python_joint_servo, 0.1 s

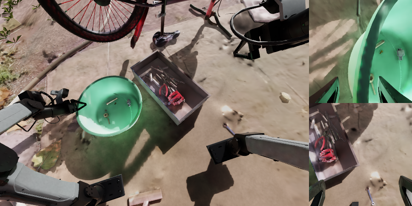R joints -12 76 99 -85 -6 -11, 271 -351 420, 48 1 -88, 1 -100 0, 98. L joints 20 123 81 -37 36 22, 435 364 125, 35 -50 -79, -19 -87 46, 52. Camera 84 -10 687, 38 -4 -92, -29 -95 -7
right.servo_j([-0.217, 1.334, 1.730, -1.479, -0.111, -0.199])
right.gripper.move(0.098)
left.servo_j([0.349, 2.140, 1.414, -0.647, 0.627, 0.382])
left.gripper.move(0.052)

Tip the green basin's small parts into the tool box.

left.servo_j([0.330, 2.151, 1.383, -0.632, 0.610, 0.351])
